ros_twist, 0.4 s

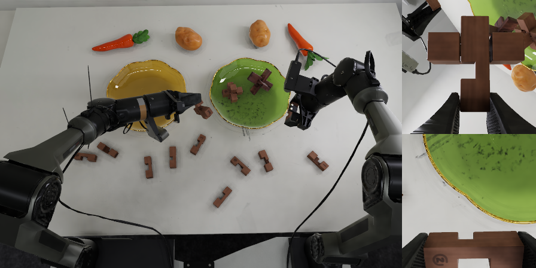R 349 -255 113, 8 28 -96, 94 -35 -2, 61. L 360 13 181, 35 -88 -34, 50 48 -73, 17. Camera 0 0 850, 37 -1 -93, -2 -100 0

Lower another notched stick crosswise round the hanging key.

right_twist: {linear: {x: -0.013, y: 0.236, z: 0.147}, angular: {x: 0.59, y: -0.05, z: -0.37}}
right_gripper: {position: 0.050}
left_twist: {linear: {x: 0.000, y: 0.000, z: 0.000}, angular: {x: 0.00, y: 0.00, z: 0.00}}
left_gripper: {position: 0.002}
